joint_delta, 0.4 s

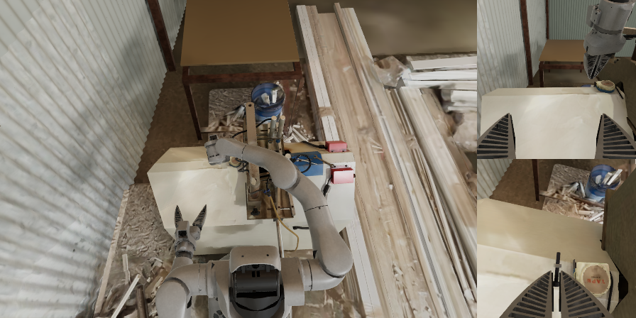R joints 48 10 -117 -53 163 -31 -57, 615 125 65, 40 -1 -92, 19 -98 9, 8. L joints 128 -4 -8 -164 -5 18 -7, 338 254 120, 93 -2 -37, -1 -100 1, 117. Camera -101 31 1326, 49 0 -87, -3 -100 -2

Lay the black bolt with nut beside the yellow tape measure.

R461521484556478475532496
